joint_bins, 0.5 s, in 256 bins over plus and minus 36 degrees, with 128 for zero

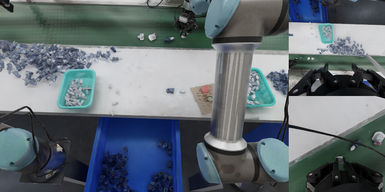R joints 93 -45 71 -117 -90 32, 742 -212 33, 0 1 -100, 48 88 0, 19. L joints 73 -127 112 -102 -81 -16, 368 455 425, 47 2 -88, -2 100 1, 88. Camera -118 -16 750, 51 3 -86, 4 -100 -1

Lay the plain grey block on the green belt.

128 132 130 122 128 128 0 128 128 128 128 128 128 255
